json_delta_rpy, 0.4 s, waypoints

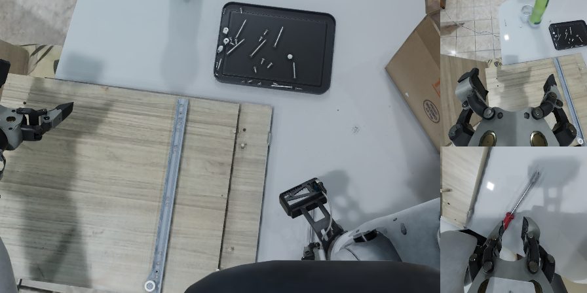R 242 -127 49, 15 14 -98, 47 -88 -6, 38. L 452 344 187, 78 -23 -59, -26 -97 4, 121. Camera 187 42 997, 23 1 -97, 4 -100 0

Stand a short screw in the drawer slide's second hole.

{"right": {"position": {"x": 65.2, "y": -25.6, "z": 2.4}, "rotation": {"roll": -2.7, "pitch": 0.9, "yaw": 32.6}, "grip": 0.33}}
